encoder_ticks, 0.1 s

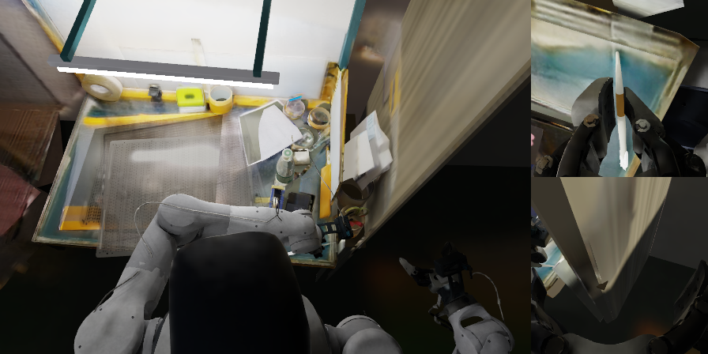R joints -161 -66 162 -125 -19 -49 19, 250 -449 206, 91 35 -25, 35 -94 -2, 126. L joints 16 -102 12 -78 10 14 -57, 295 -204 12, 8 -31 -95, -97 -26 0, 7. Camera 17 -46 1160, 41 2 -91, 3 -100 0
213,1298,3894,631,1830,1485,2264,126,2232,893,2181,1165,2162,2207,1401,7

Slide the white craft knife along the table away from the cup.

213,1298,3894,631,1830,1485,2264,126,2222,923,2181,1122,2163,2203,1400,0
